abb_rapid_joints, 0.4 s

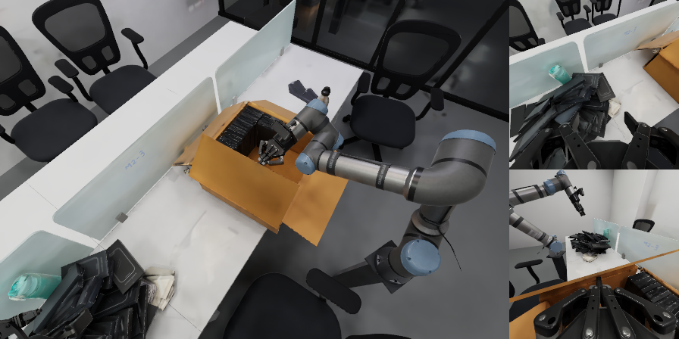R joints -67 -110 -95 -34 151 -56, 559 -122 345, -12 90 -41, 99 13 0, 0. L joints -44 -52 -111 -86 70 43, 369 531 423, 48 -1 -88, -1 -100 0, 88. Camera 172 115 1107, 43 -25 -87, -50 -87 0
T_ROB_R: MoveAbsJ [-66.6,-110.2,-95.2,-33.9,151.5,-56.3], vmax, fine, tool0;
T_ROB_R: g_MoveTo 0.0;
T_ROB_L: MoveAbsJ [-44.0,-52.0,-111.3,-86.1,69.6,42.5], vmax, fine, tool0;
T_ROB_L: g_MoveTo 87.5;

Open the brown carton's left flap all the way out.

T_ROB_R: MoveAbsJ [-63.7,-109.8,-95.7,-28.1,150.7,-50.1], vmax, fine, tool0;
T_ROB_R: g_MoveTo 0.4;
T_ROB_L: g_MoveTo 87.6;
